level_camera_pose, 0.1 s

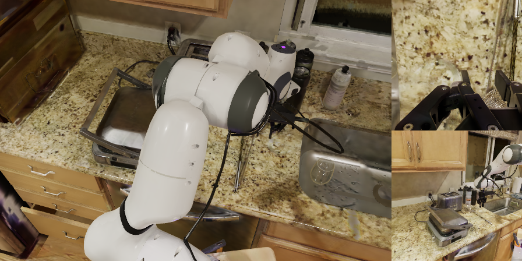R 241 951 787, -2 100 -9, -97 0 23, 38. Camera 1046, 0 77 64, 100 0 0
R560738447498600491403500523038

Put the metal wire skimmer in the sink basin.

R553738447498599487402501521038
